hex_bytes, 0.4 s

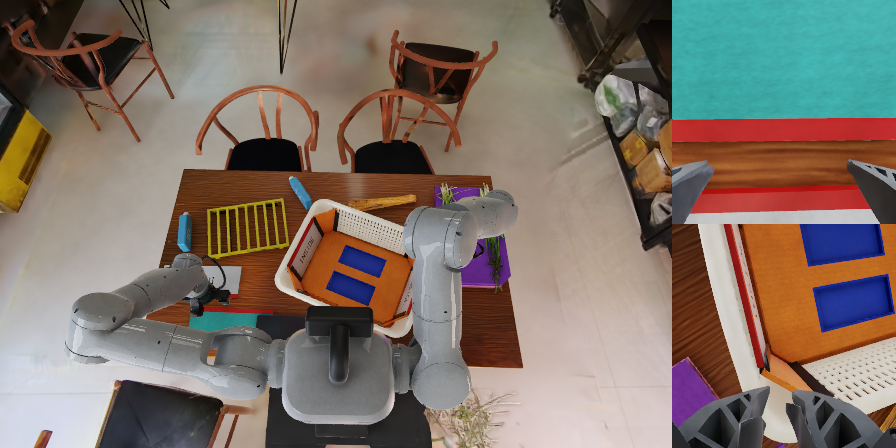R 280 1096 493, -37 93 3, -75 -32 58, 16. L -422 1280 389, 0 100 0, -100 0 5, 78. Camera 1305, -1 89 47, 100 2 0

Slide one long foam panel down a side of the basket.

6788266D37037DCE0DCA88B78108707F5808757007
